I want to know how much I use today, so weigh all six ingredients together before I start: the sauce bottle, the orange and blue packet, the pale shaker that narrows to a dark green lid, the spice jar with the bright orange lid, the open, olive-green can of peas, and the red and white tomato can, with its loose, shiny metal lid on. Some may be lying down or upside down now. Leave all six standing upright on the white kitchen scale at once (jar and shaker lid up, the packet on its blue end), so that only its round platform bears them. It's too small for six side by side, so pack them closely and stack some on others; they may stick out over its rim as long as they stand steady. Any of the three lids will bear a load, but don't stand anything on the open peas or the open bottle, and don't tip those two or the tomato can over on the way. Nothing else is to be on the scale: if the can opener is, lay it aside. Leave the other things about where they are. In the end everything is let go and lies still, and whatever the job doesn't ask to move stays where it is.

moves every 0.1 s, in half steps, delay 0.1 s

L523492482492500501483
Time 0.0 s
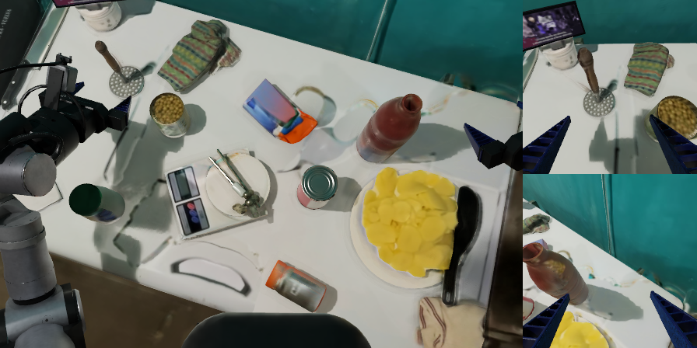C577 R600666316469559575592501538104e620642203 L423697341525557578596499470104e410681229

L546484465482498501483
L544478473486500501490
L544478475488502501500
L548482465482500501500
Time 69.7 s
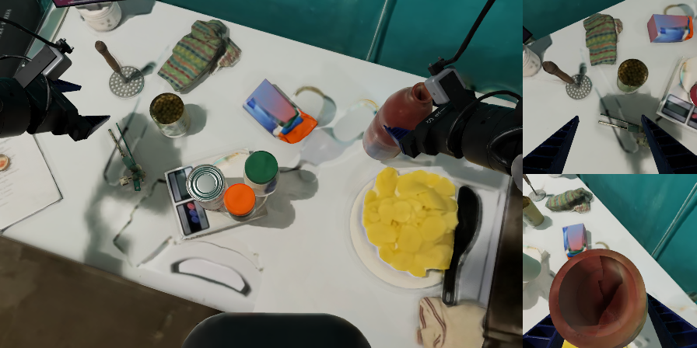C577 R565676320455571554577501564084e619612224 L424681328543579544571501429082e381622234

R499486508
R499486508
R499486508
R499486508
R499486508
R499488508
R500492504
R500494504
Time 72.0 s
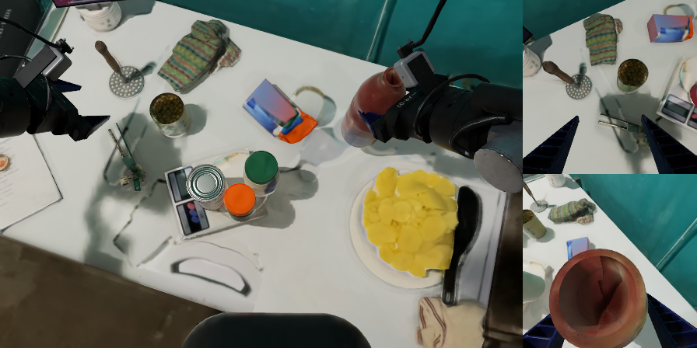C577 R550673327454570555578501563084e615619235 L424681328543579544571501429082e381622234

R433498523
R431496523500500500490
R429496519
R429496513
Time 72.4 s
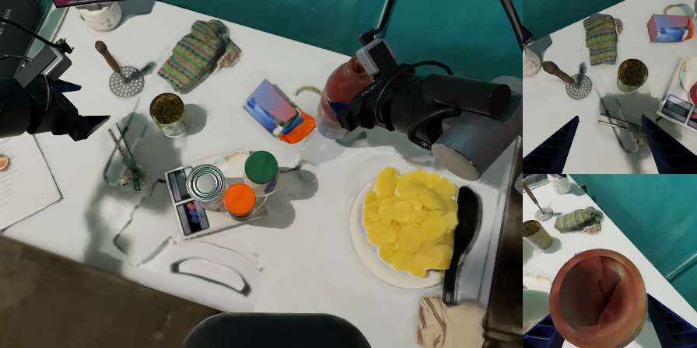C577 R538672331455570555578501563084e610623244 L424681328543579544571501429082e381622234

R427496511
R428496505502500498490e459524545
R428496499e459524541
R425494495
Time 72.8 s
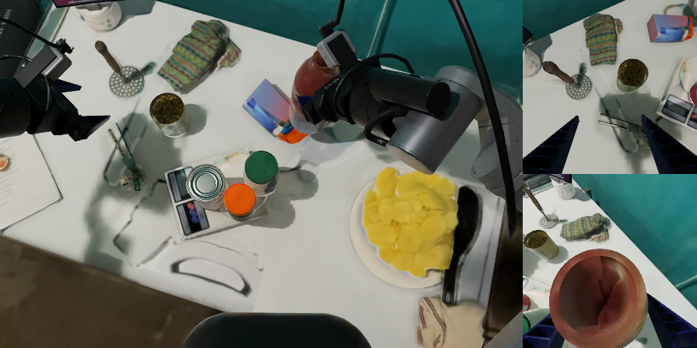C577 R524672333456570556579500562084e602626253 L424681328543579544571501429082e381622234

R425492489
R429496483
R428496479500500498490
R428496475
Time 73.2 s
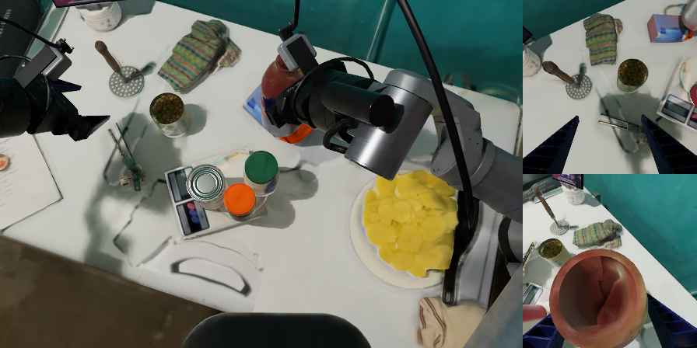C577 R509671331456570556579501561084e593628260 L424681328543579544571501429082e381622234

R430494473
R434496471
R434496469
R432496469e446512524
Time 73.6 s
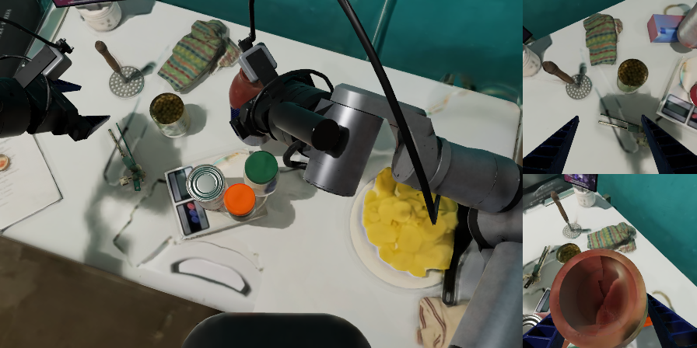C577 R495670326456570556579501561084e584629266 L424681328543579544571501429082e381622234

R432496469e441514522
R447510464502500500490
R465520462
R477528464
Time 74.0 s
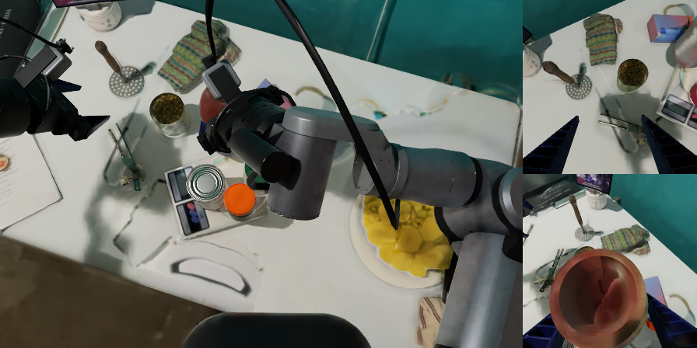C577 R484671319456570557580501561084e575631270 L424681328543579544571501429082e381622234

R490528471
R501526480
R507526483
R505520488
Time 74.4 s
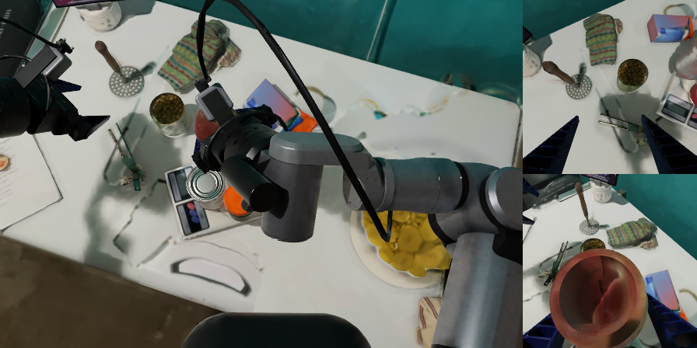C577 R482676314456570556579501561084e574634270 L424681328543579544571501429082e381622234

R505516490
R503510492
R502510496
R502512498
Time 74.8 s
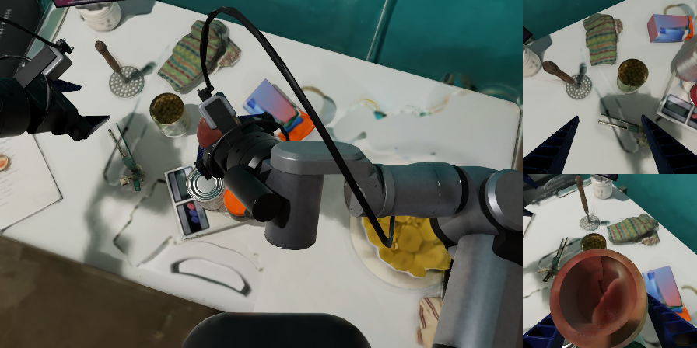C577 R483678312456570556579501561084e575636269 L424681328543579544571501429082e381622234

R502516494
R499516492
R500510496
R500506496
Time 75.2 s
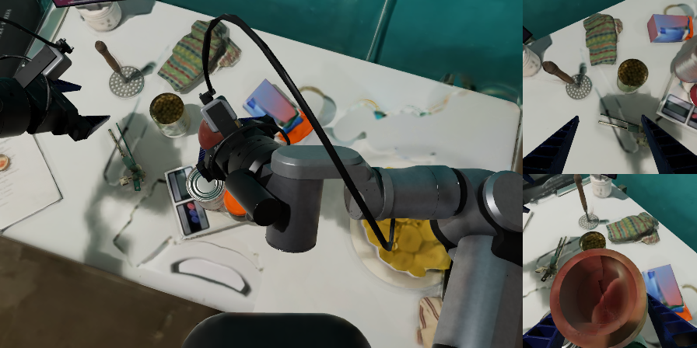C577 R483680312456570557579500561084e575637269 L424681328543579544571501429082e381622234

R502506496
R502506496
R500506496
R500506496
R502506496
R502506496
R500506496
R500506496
R502506498
R502506498
R500506496
R500506496
R502506498500500498515
R502506498500500498515
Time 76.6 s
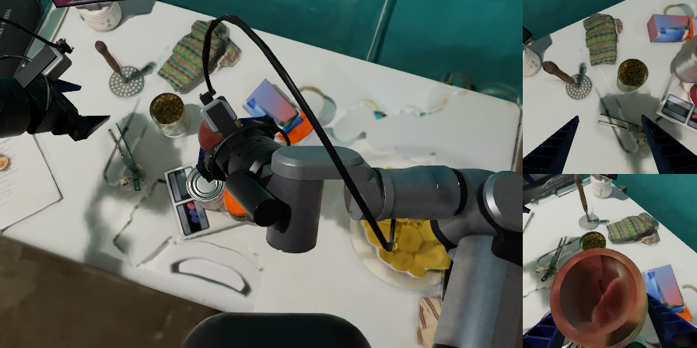C577 R483680312456570557579500561084e575637269 L424681328543579544571501429082e381622234

R502506496500500498513
R504510496
R502510496
R504512496
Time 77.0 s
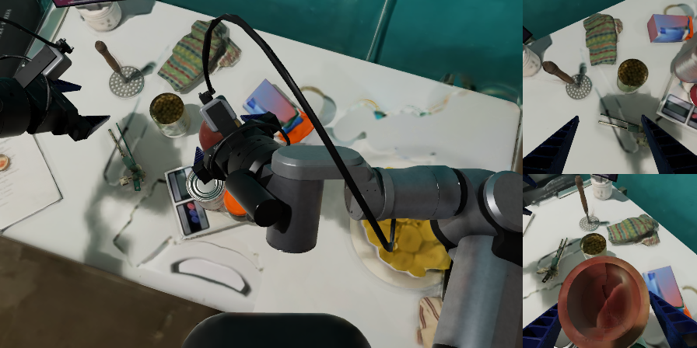C577 R482679312456569557579500561097e575637269 L424681328543579544571501429082e381622234

R504512496
R504512496
R504512496
R504512494
R504512494
R502510496
R502510496
R502510496
R502508496
R502508496
R502506498
R502506498
R502506498
R502504498
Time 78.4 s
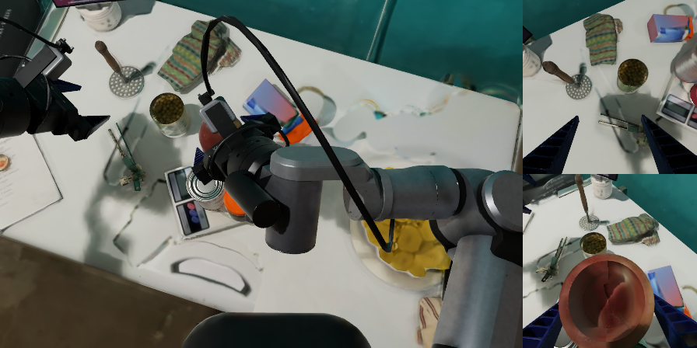C577 R482680312456570557579500561097e575637269 L424681328543579544571501429082e381622234

R502504498
hold
hold
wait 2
R513480483 L520520501498506500518
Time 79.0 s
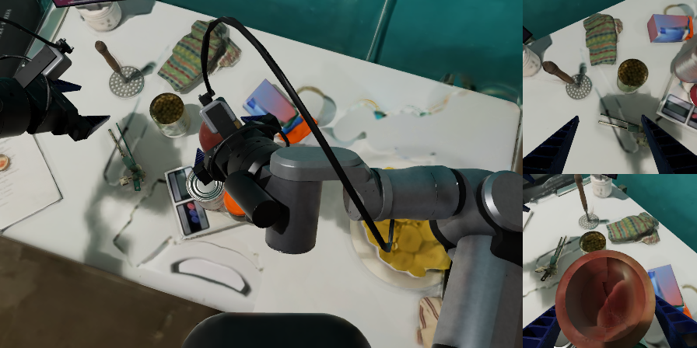C577 R483680312456570557579500561097e576636269 L424681328543579544571501429082e381623235

R528458466 L542540503498512502518
R520458475 L540536501498510500510
R529460488 L540532503498512500500
R548456493 L547540507498514502500
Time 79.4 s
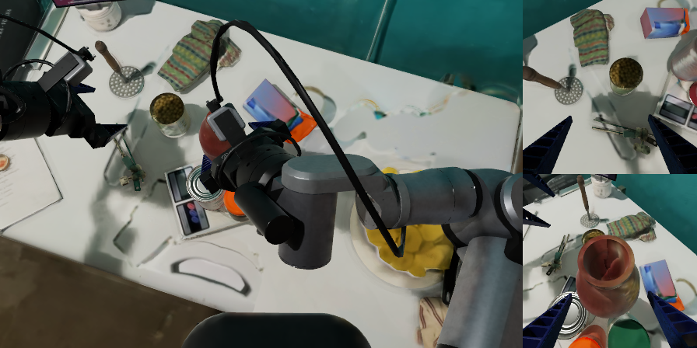C577 R487675306456570556579500561097e579633268 L430687328545580540566500425100e383627238

R552450496502498500500 L552546504496514502500
R551462512500496498500 L542538503498512502500
R556470530 L538532503500510502500
R561476540498500500500 L534532504498510502500
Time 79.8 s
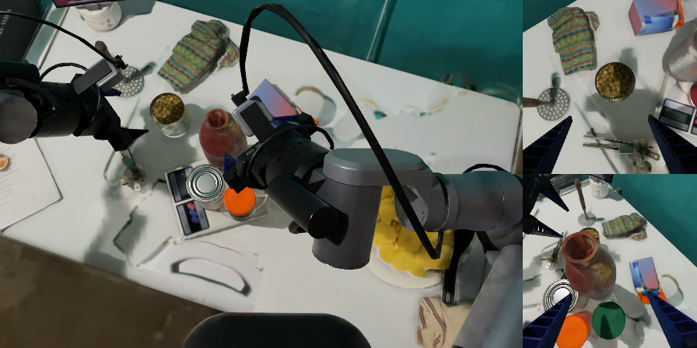C577 R499666308456571555578499563097e590628263 L440697328547581534559500419100e387632244

R561478540496498498500e538496473 L522516504500506500500
R561478542e532498476 L508504503
R561478542498500500500 L502498502
R561482542
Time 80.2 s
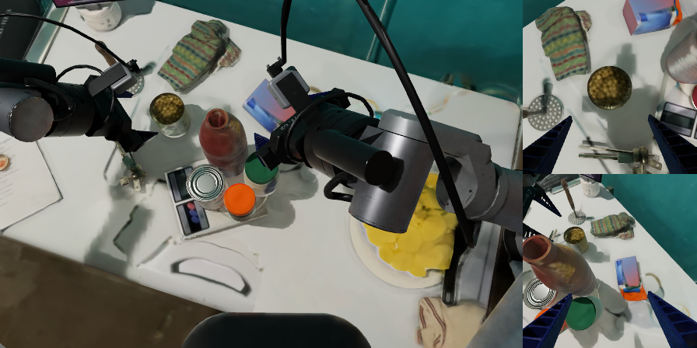C577 R510663314456573552576499565097e597626258 L442699329548582533556500417100e388634246

R563486544498500498500
R563488540
R563490542496500500500
R563496542496498498500
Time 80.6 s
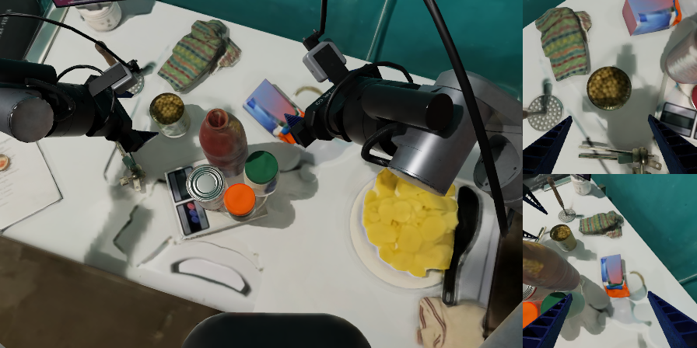C577 R522660322456574550574499567097e602625254 L443699329548581533556500417100e388634246

R565498543
R563502542498500500500
R563506542496500498500
R563508542
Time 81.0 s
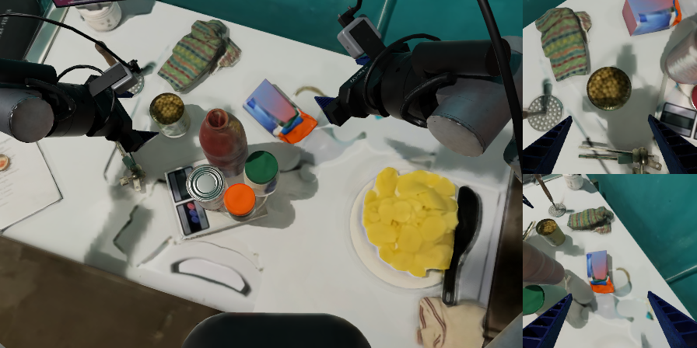C577 R536661331456576547573499569097e603625252 L443699329548581533556500417100e388634246

R561510540498500500500
R559510538498498500500
R550510533496500498500
R538506525
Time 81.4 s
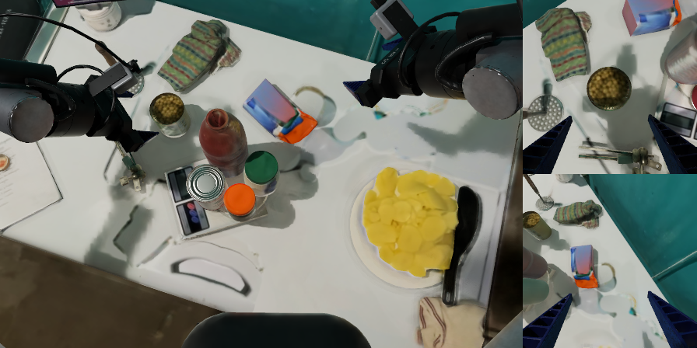C577 R547663338457578546572499570097e603625252 L443699329548581533556500417100e388634246

R527502520
R525504516500498500500
R519502515e491508509
R515500513
